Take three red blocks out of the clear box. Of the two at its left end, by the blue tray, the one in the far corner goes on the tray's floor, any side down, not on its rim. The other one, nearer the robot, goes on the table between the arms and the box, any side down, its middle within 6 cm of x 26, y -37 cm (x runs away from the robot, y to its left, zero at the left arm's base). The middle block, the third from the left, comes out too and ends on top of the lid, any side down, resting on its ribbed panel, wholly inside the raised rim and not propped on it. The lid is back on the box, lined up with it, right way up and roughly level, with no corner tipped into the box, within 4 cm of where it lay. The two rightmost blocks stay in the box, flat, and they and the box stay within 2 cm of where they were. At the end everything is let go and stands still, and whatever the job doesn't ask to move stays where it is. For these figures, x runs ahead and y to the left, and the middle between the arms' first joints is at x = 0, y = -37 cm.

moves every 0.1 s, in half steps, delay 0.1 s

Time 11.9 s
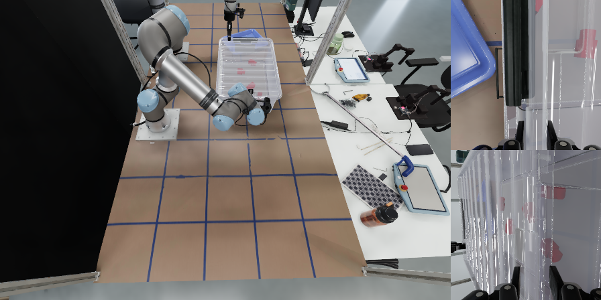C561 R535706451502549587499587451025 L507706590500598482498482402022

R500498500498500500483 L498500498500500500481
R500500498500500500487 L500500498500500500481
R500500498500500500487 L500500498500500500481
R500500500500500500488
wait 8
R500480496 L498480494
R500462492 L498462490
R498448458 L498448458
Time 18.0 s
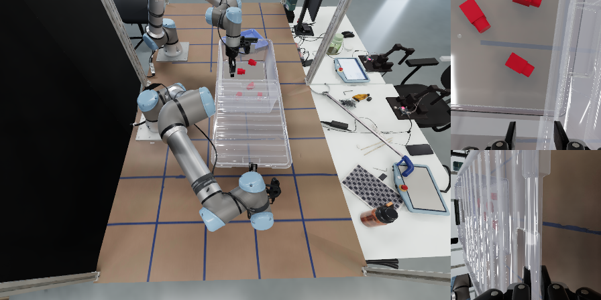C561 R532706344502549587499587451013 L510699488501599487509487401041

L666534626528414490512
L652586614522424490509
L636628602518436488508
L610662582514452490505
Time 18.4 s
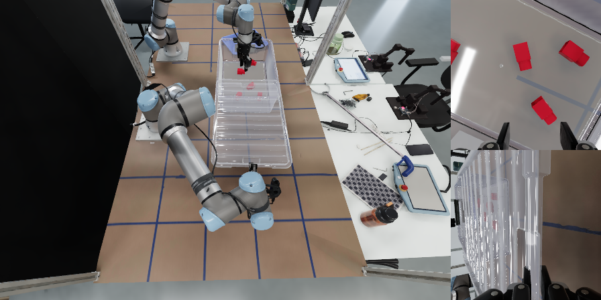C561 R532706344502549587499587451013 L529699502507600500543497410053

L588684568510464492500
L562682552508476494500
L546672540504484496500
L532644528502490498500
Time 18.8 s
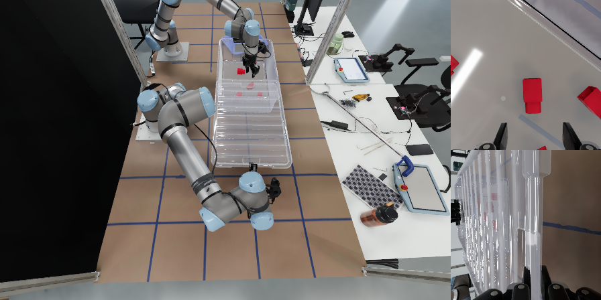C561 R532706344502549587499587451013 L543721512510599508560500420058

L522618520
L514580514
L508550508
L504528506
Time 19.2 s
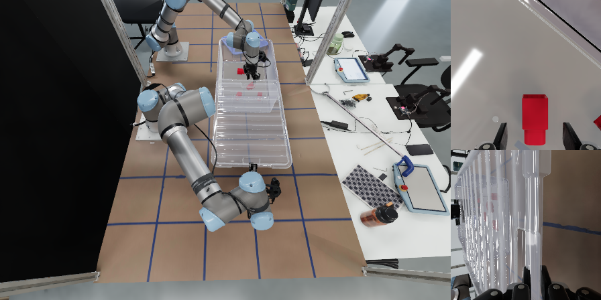C561 R532706344502549587499587451013 L546735515511599509563500422058

L502514504
L500508504
L500504502
L500504502
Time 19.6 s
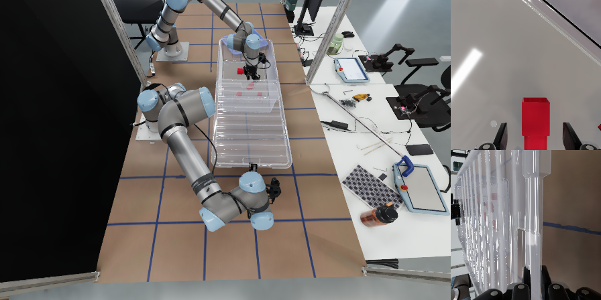C561 R532706344502549587499587451013 L546738515511599509563500422058

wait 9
L502506500
L504514500
L506522498
L506520498
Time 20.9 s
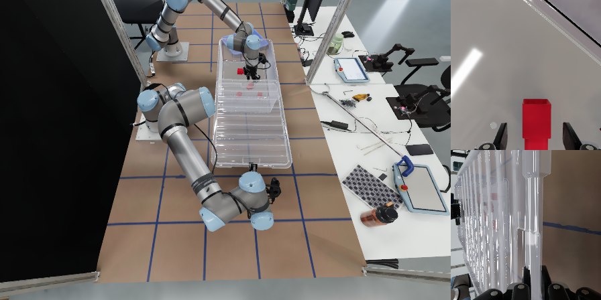C561 R532706344502550587499587450013 L547739515511599509563500422058

L506524500
L506524500
L506526500
L504522500
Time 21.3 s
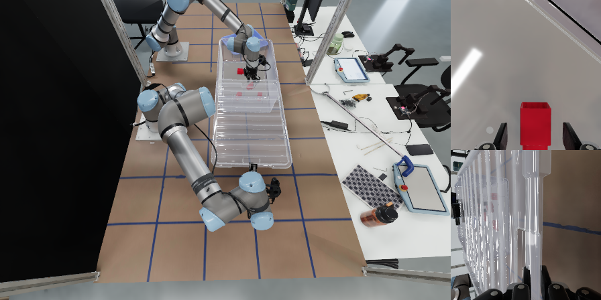C561 R532706344502550587499587450013 L547742515511599509563500422058

L504524500
L502526502
L502526502
L502520502500502500460
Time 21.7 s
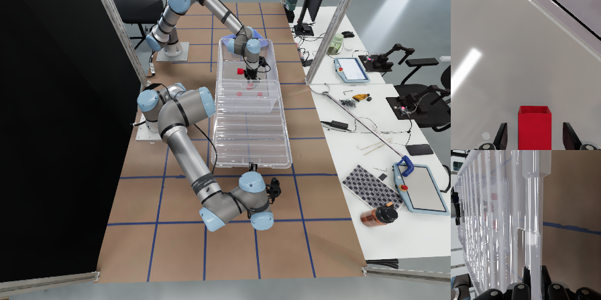C561 R532706344502550587499587450013 L548745516511599509563500422058

L502514500500502500460
L502508500500502500460
hold
L500502500500500500460
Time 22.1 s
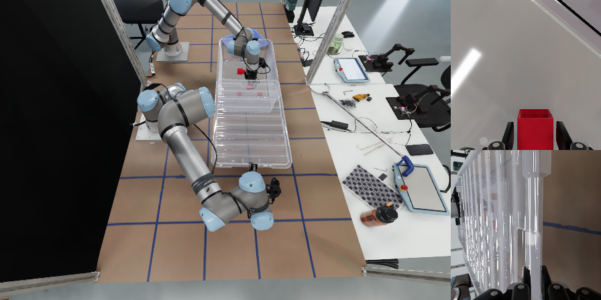C561 R532706344502550587499587450013 L548747516511599509563500422039

L500500500500500500469
L500500500500500500469
L500500500500500500469
hold
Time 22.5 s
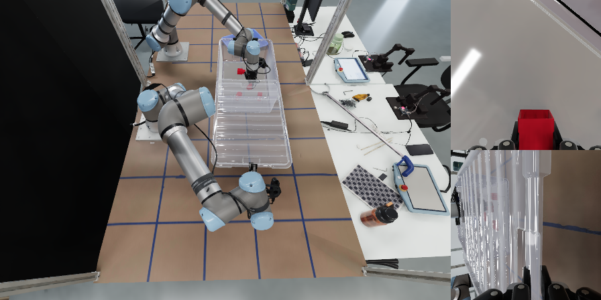C561 R532706344502550587499587450013 L548747516511599509563500422031

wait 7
L496474498
L494448496
L488398490
L484350484
L478312472500510500490
L472286464500518502490
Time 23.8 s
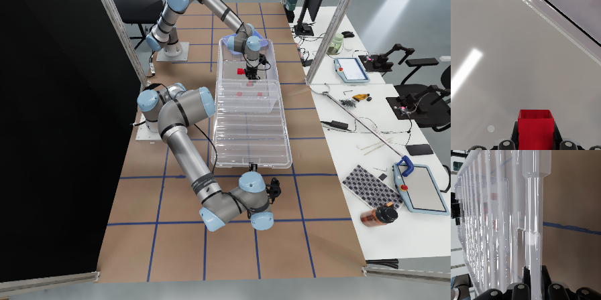C561 R532706344502550587499587451013 L547738515510599509562500422031

L464276446500540504490
L458272430500560506490
L450292404500590508490
L446314386498616510490
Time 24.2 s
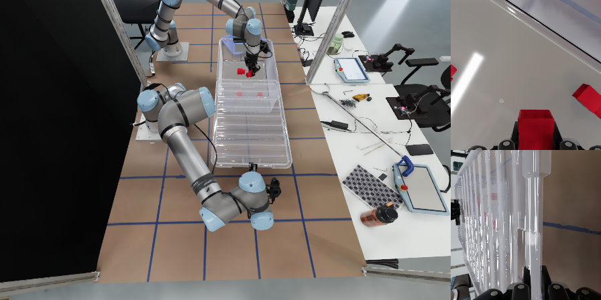C561 R532706344502550587499587451013 L543712509510599508551502414031

L444356372498636510490
L444392366496648510490
L446432362496656508490
L448462362494660508490
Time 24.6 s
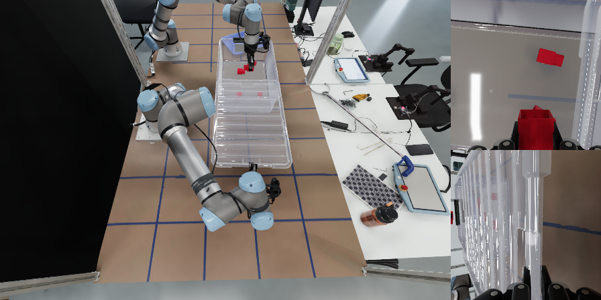C561 R532706344502550587499587451013 L537694495508600502500502400031

L450482362494662504490
L452494362492662502490
L454508366492656498490
L456516368490652496490
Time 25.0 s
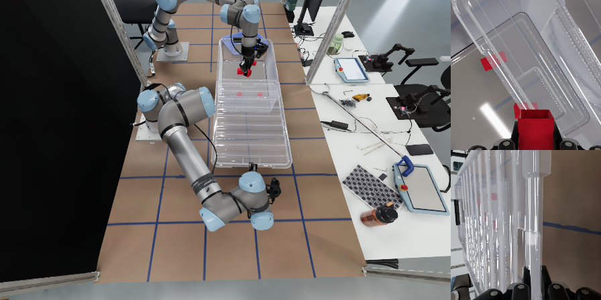C561 R532706344502550587499587451013 L532691481505600496445499417031

L460530378490638494490
L464542388490624494490
L470554406492600494490
L478562424492578494490
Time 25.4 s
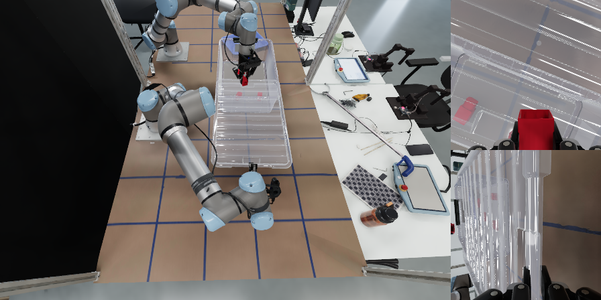C561 R532706344502550587499587451013 L527694464501599489405498469031

L484556446494552496490
L490550464496532496490
L492536478498518498490
L496522488498508498490
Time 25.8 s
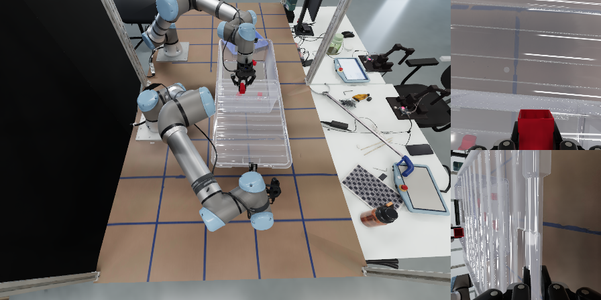C561 R532706344502550587499587451013 L525701457500599487400500495031

L496512492500504500522
L498506496500502500522
L498502496500500500522
L498500498500500500522
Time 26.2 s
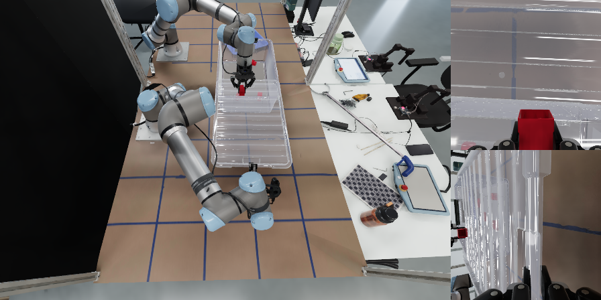C561 R532706344502550587499587451013 L524703456500599486400500497031

L498498498500500500519
hold
hold
hold
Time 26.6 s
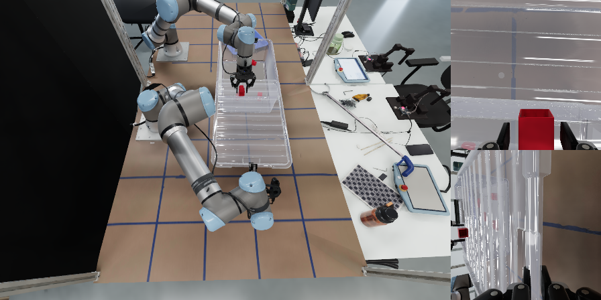C561 R532706344502550587499587451013 L524704456500599486400500497053

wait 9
L502480512502502500500
L504458524502504498500
L514448572512512496500
L524438616518520492500
L534450664528528490507
L540468696534534488507
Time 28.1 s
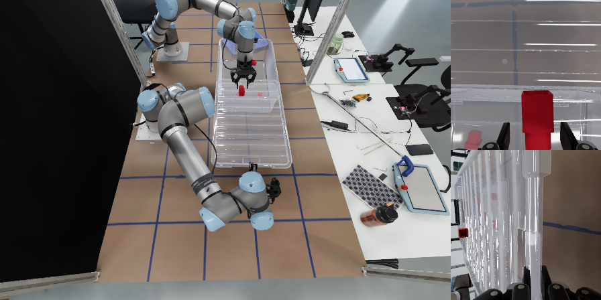C561 R532706344502550587499587451013 L525698462501600490400501502053

L544480718540538490511
L544488728542540490511
L546492734544542492509
L546494736546542494508
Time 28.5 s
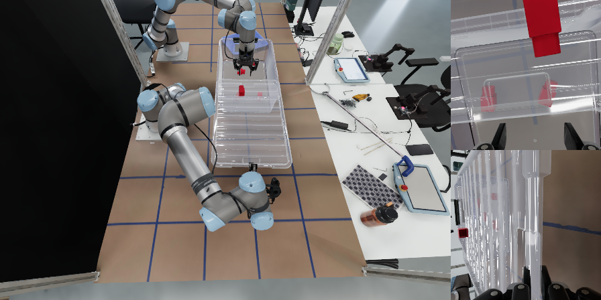C561 R532706344502550587499587451013 L530696487505600505402504517062

L546496736546542496508
L546496736546542496507
L546508736544540498507
L548518734544538500507
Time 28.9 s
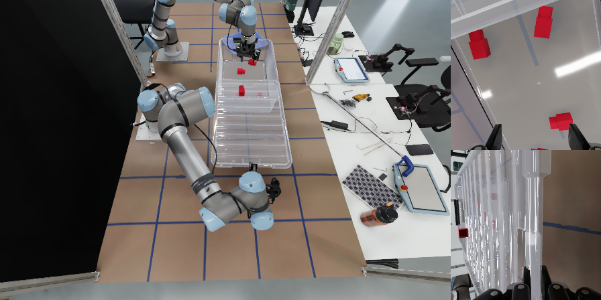C561 R532706344502550587499587451013 L536696515510597523406502535069

L548542728540534502506
L548564720538530502506
L548596706532524502505
L546620692526520502500
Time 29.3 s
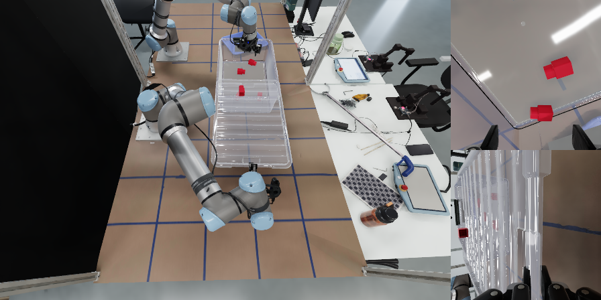C561 R532706344502550587499587451013 L542699539514592536412495547074

L544644668518514502500
L540660650512510502500
L536662624508506502500
L530654604
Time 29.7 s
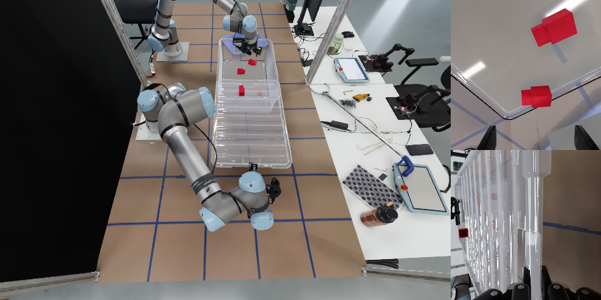C561 R532706344502550587499587451013 L548716563517588544416489553078

L524628580
L518604562
L512570540
L506544524
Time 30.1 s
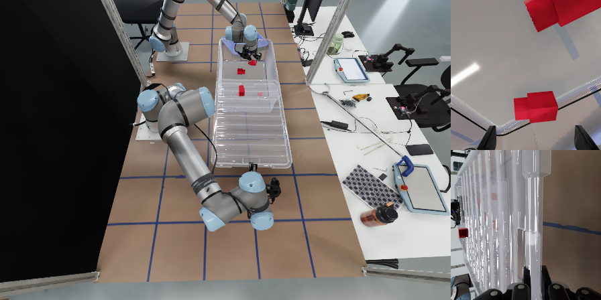C561 R532706344502550587499587451013 L551732573517588545417488554078

L504524514
L502512508
L500506506
L500504504
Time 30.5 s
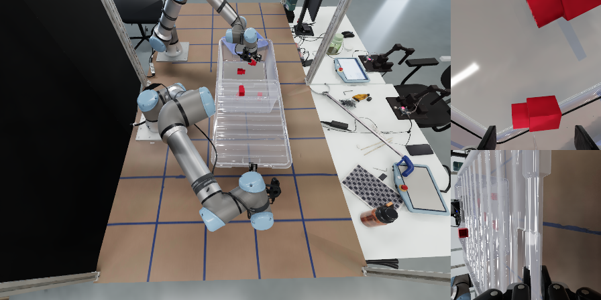C561 R532706344502550587499587451013 L552736575517588545417488554078

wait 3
L500508506500496500500
L502514512
L504518516500492500500
L504522518500492500500
L504524518500492500500
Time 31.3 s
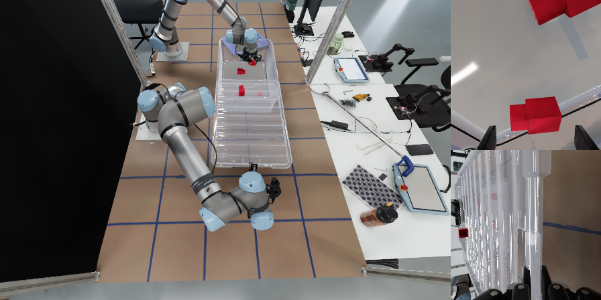C561 R532706344502550587499587451013 L552738577516588546416488553078

L506524518500494500500
L506524516
L506526516
L506526516
